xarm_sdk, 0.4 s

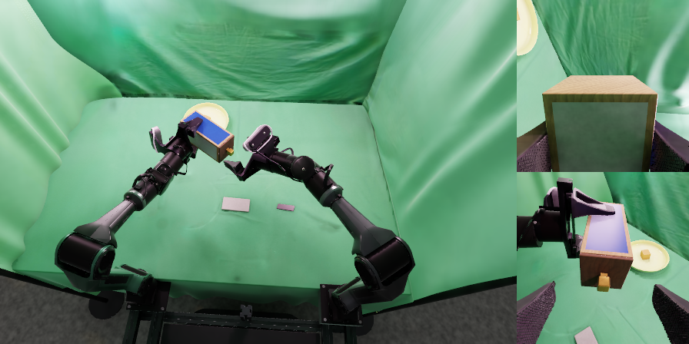R 334 24 288, 46 77 -44, 84 -54 -6, 99. L 422 164 255, 89 -42 -17, 13 -12 98, 72. Camera -129 -48 1019, 48 2 -88, 7 -100 1
right.set_servo_cartesian([333.9, 24.0, 287.7, -172.8, -63.9, 51.0])
right.set_gripper_position(839)
left.set_servo_cartesian([422.4, 164.5, 254.6, 99.5, -3.1, 64.1])
left.set_gripper_position(616)

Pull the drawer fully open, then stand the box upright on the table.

right.set_servo_cartesian([329.4, 18.8, 292.8, -168.8, -63.3, 48.0])
right.set_gripper_position(850)
left.set_servo_cartesian([419.5, 166.8, 262.3, 96.3, -1.1, 64.7])
left.set_gripper_position(269)
